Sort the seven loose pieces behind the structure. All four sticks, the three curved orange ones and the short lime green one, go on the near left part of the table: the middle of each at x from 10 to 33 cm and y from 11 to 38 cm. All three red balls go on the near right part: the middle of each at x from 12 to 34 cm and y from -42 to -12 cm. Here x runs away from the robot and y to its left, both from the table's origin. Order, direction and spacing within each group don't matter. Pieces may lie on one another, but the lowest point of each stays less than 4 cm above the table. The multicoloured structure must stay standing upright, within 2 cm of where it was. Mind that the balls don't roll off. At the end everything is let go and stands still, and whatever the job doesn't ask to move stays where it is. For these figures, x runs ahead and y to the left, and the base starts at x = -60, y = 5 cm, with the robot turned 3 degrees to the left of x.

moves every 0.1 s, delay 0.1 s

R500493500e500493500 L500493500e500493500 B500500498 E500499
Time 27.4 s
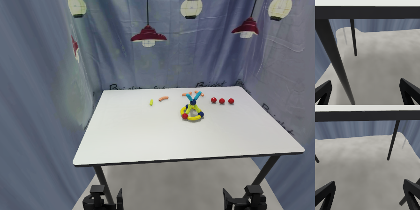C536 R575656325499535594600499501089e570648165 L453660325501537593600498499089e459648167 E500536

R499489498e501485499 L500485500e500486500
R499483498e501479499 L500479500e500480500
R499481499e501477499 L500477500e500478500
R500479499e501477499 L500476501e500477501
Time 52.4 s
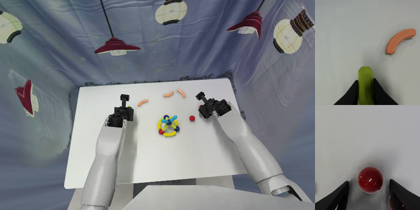C566 R565720347485591539576485563053e596645222 L454711340508579561599501486019e447649201 E500565

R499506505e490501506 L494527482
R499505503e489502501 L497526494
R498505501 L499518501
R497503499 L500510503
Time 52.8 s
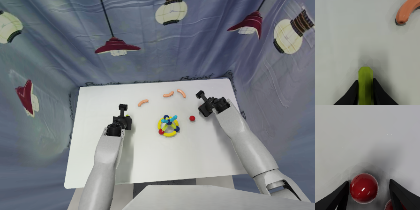C566 R566722349486591538577486563053e593645225 L451722331507581558599501486019e446648195 E500565

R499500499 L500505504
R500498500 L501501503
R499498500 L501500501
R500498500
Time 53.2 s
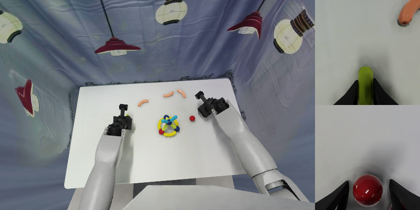C566 R566723349485592537577487563053e593645225 L451724333507580559599501486019e446648197 E500565

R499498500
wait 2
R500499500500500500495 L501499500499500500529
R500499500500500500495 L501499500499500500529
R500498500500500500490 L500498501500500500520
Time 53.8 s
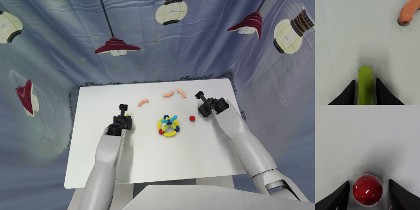C566 R565723349485592537577486563050e593645225 L451724333507580559599501486036e446648197 E500565

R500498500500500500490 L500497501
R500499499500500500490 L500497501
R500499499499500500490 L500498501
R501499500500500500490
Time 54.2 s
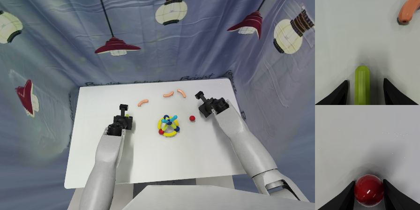C566 R565723349485592537577486563036e593645225 L451724333507580559599501486046e446648197 E500565

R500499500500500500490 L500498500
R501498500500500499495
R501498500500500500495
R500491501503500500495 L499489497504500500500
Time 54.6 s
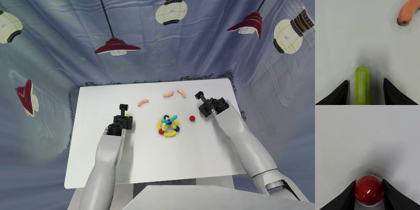C566 R565723349485592537576487563034e593646225 L451724333507580559599501486046e446648196 E500565

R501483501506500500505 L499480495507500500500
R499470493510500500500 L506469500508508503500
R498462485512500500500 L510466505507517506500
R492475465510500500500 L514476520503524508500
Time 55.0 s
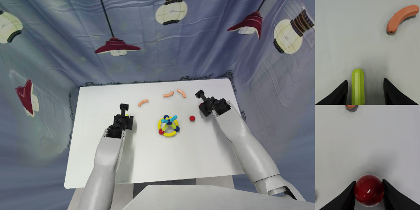C566 R563715349485587546577481561034e593646219 L455717332511576564598503479046e443647195 E500565

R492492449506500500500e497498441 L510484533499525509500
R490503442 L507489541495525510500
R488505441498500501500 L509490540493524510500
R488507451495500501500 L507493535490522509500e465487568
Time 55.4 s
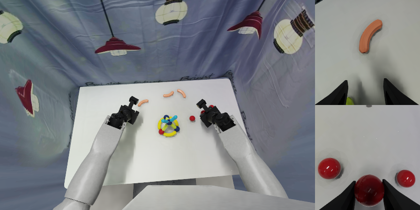C566 R562711332485584553577476560034e594645200 L464712341526579556585509448046e428645207 E500565

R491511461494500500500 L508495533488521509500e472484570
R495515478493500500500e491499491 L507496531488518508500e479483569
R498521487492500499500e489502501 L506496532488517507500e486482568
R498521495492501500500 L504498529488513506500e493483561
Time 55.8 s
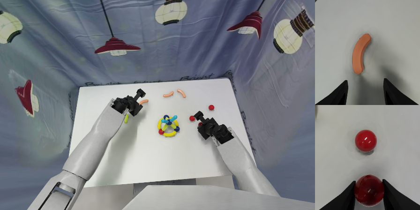C566 R558715319484587547576480562034e593644190 L469713348530586540571508430046e420643225 E500565

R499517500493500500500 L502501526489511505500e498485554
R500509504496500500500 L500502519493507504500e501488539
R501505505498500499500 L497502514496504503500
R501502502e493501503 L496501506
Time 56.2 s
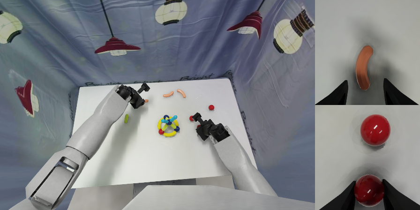C566 R558723317485591538576486563034e591645194 L472714355530592524560501420046e420638243 E500565

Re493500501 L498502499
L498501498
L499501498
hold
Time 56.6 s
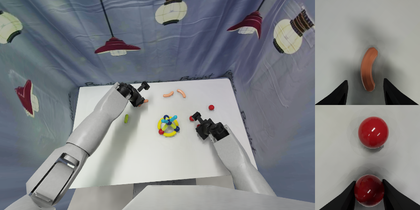C566 R558723318485591538576486564034e589646195 L471714357530593523559501419046e420638246 E500565

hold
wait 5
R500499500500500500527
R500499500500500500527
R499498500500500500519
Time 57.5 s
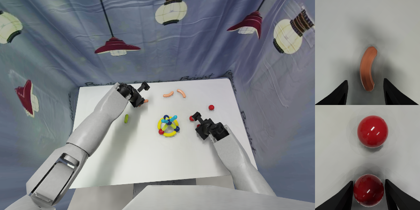C566 R559724318486591538576485563049e589646195 L471714357529593523559501419046e420638245 E500565

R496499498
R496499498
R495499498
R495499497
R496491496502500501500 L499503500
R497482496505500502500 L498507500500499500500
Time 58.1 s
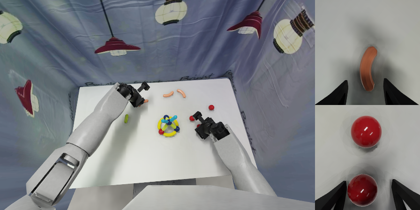C566 R559723319486591539576485563060e589646195 L471715357529593522559501419046e420638245 E500565

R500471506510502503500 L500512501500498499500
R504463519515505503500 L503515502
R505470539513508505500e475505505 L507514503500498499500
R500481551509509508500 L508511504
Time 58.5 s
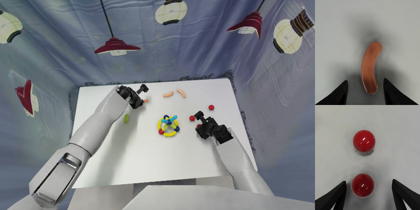C566 R558716319484587547578482560060e588645189 L469720357528593523560501420046e421638245 E500565

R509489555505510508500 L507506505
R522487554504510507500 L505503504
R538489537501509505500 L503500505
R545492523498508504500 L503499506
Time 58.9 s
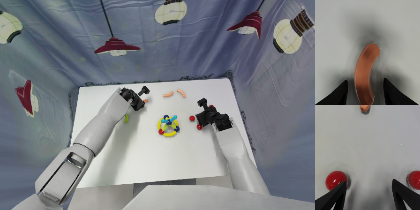C566 R561712338480581556588489547060e578648200 L471725356528593522561500421046e425639246 E500565

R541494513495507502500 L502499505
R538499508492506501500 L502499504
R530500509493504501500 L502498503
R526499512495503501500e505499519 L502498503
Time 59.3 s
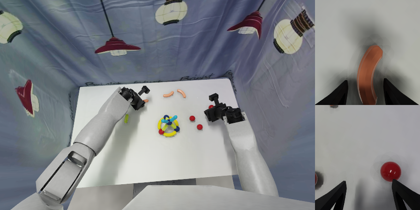C566 R573713341480585550592498540060e581649207 L471725357529593522561500421046e425639247 E500565

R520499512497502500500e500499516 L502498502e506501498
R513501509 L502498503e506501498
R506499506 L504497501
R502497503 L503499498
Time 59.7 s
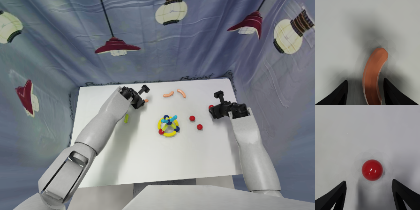C566 R580714344481587546592500538060e582649212 L471724358528593524562501421046e427640247 E500565

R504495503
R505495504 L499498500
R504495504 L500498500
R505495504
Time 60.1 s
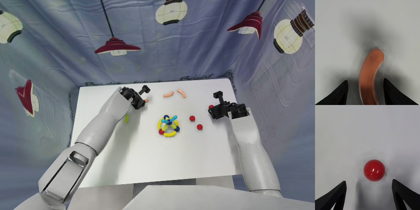C566 R579715344480587546592501538060e582649212 L471725358529593523562501421046e427640247 E500565

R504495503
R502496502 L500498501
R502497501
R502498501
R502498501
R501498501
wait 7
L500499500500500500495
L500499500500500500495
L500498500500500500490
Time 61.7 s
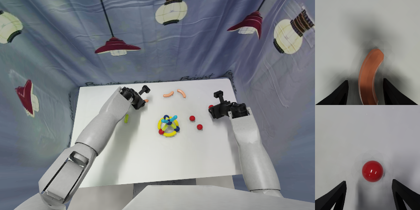C566 R580714344481587546592500538060e582649212 L472725358529593523562501421044e427640247 E500565

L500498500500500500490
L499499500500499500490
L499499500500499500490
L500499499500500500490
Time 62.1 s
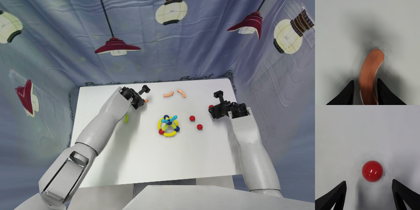C566 R580714344481587546592500538060e582649212 L471724358529593523562501421028e427640247 E500565

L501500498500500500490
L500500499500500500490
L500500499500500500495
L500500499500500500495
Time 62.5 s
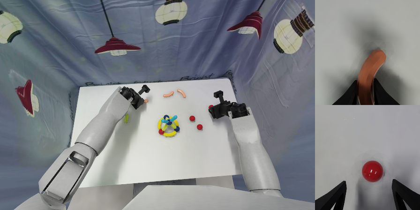C566 R580714344481587546592500538060e582649212 L471724358529593523562501421021e427640246 E500565

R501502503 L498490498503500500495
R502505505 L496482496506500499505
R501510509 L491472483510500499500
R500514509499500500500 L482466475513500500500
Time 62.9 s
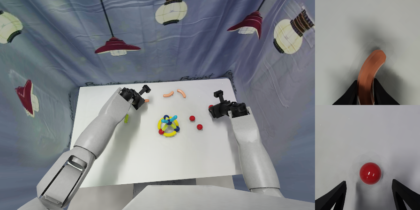C566 R581716346481587546592500538060e582649214 L472720357530591529562505421021e425640241 E500565

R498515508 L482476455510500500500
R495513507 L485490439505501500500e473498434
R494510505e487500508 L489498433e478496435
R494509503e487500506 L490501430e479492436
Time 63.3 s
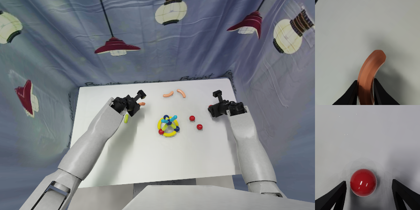C566 R581721348482587546592499538060e581649218 L467712344530587539562513423021e416641223 E500565

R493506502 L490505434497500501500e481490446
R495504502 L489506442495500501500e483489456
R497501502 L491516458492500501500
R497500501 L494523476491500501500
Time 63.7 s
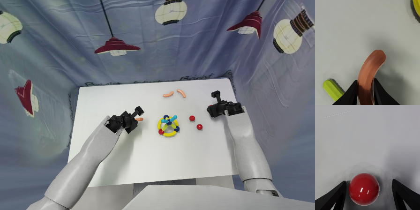C566 R581724349482587545592499538060e578649220 L465715322530589535561510422021e410639206 E500565

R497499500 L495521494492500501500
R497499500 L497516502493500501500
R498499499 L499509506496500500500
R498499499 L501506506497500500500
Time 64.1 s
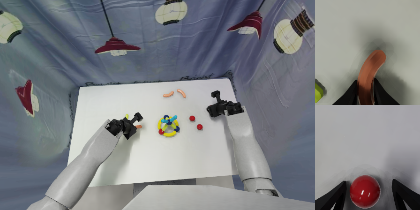C566 R580724350482587546592500538060e578649220 L463724316529592525561502421021e410639207 E500565

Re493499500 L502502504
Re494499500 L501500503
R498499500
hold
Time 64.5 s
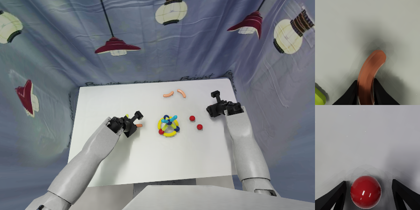C566 R580724350482587546593500538060e576649220 L463724318529593523561501421021e411639209 E500565

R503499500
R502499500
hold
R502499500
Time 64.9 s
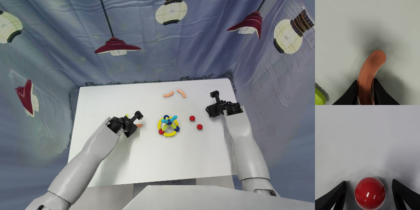C566 R579724349481587545592500538060e576649220 L463724318529593523561501421021e411639209 E500565

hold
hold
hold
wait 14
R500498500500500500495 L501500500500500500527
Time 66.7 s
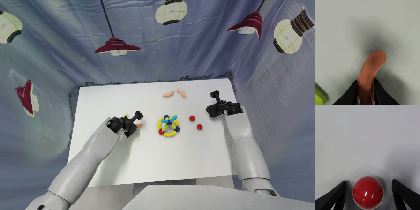C566 R580724349481587546592500538060e576649220 L463724318529593523561500421021e411639209 E500565

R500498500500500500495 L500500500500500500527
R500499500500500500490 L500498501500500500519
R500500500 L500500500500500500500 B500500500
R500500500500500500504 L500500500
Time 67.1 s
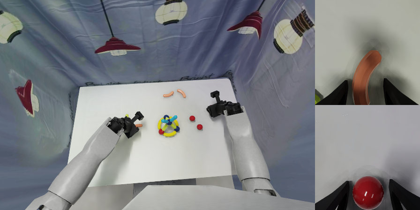C566 R579724349481587545592500538050e576649220 L464725317530593522561499421046e411639209 E500565

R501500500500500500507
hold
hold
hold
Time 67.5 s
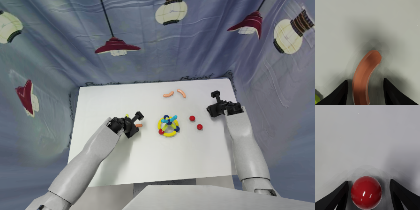C566 R580724350481587546592500538054e576649221 L464725317530593522561499421046e411639209 E500565

R499499500500500500495
R499499500500500500495
R500499500500500500490
R501499500500500499490
R501499500500500499490
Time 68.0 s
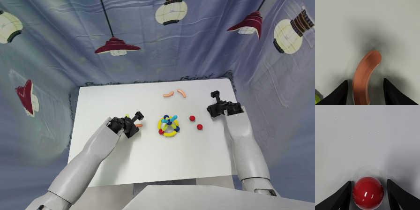C566 R579724349480587545592501538044e576649221 L464725317530593522561499421046e411639209 E500565

R502499500500500499490
R502499500500500499490
R501499500500500500490
R501499500500501500495
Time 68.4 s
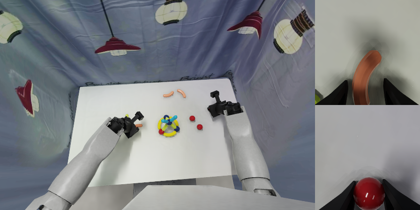C566 R579724350480587545592501539034e576649221 L464725317530593522561499421046e411639209 E500565

R500499499500501500495
R502495498502500499495 L497490500504500500500
R503490497504500499505 L497480500507500500500
R502482493506500500500 L504469506511501499500
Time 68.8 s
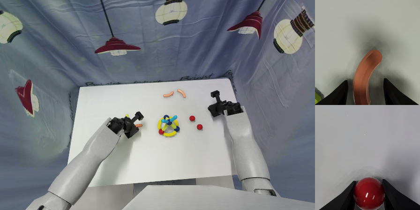C566 R580723350482586547592499538034e576649219 L464724317529593524562501421047e411639208 E500565

R501478488508500500500 L512460517514503499500
R500475481509500500500 L525469533511504499500
R496475474509499501500 L535479544507505499500
R491484467506499502500 L542486554505506499500
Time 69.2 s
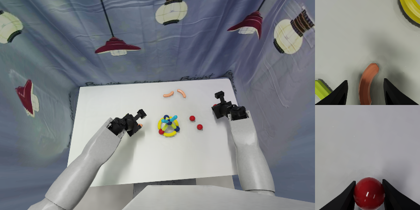C566 R583715346484581557592492537034e576649210 L470715322531589534559510420047e411639208 E500565

R489493463503500501500 L545486556504506498500
R488499465499500502500 L543487557503506498500
R488502467496499502500 L542489556503506499500
R491507477495499502500 L542489555503506500500
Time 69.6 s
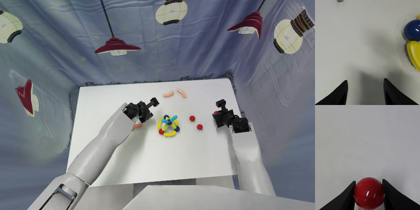C566 R581713333484579559592491537034e574648196 L486714340534588533552511415047e422643226 E500565

R493513485494500502500 L543488553502506499500
R494516492494500502500 L540488549500506499500
R495516495493499502500 L535489546499505500500e537492548
R496512500494499502500 L529491540496504502500e536489546
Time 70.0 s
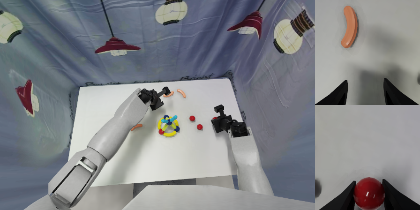C566 R579719327484583553593495537034e574648194 L501714356536589529545511411047e434642245 E500565

R496509503495499502500 L529493534494503501500
R498506503496500502500e495501510 L525495528494502501500
R499505501497500501500e495500508 L519497524494501502500
R497502501 L512499515495501502500
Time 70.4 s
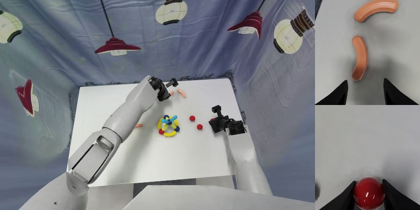C566 R579724327482586547592498538034e574649197 L511714367535592520541504409047e446638260 E500565

R495500501499500502500 L507500510497500501500
R494499500 L503498507
R494499500 L502497503
R495499500 L501497502
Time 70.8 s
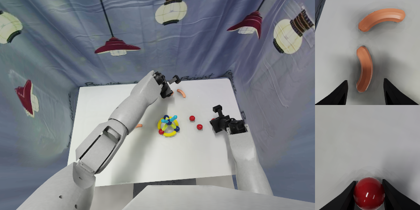C566 R580724328483587547593498538034e574649198 L513715370533593516541501409047e451635267 E500565

R495499500 L501495502
R496499500 L501495502
R495499499 L501496501
R495499499 L500497501
R496499500 L500497501
R496499499 L499498501
R496499499 L499498501
R496499499 L499498501
R497499499
R497499499
R498499499
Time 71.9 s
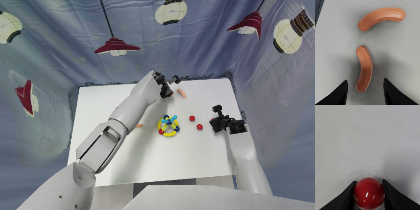C566 R579724328482587546593499538034e574649199 L513715370533593516542501409047e451635267 E500565

R498499500
R498499500
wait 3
R499499500499500500527
R499499500499500500527
R500499499500500500519
